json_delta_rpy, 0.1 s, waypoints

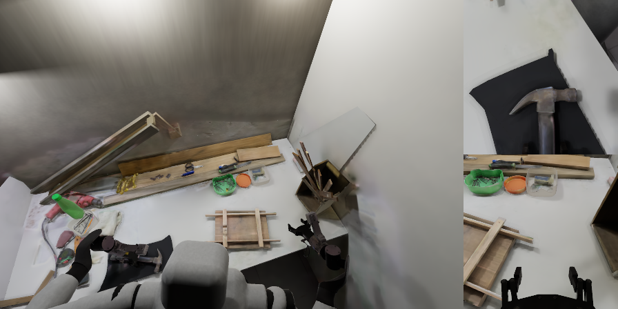R 368 -422 147, 76 32 -57, 39 -92 0, 71. L 203 360 34, -2 -42 -91, -100 5 0, 49. Camera -47 -69 1232, 62 0 -79, 3 -100 3

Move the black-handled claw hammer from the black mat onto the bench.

{"left": {"position": {"x": -1.3, "y": 0.6, "z": -3.4}, "rotation": {"roll": 0.1, "pitch": 0.3, "yaw": -0.2}}}
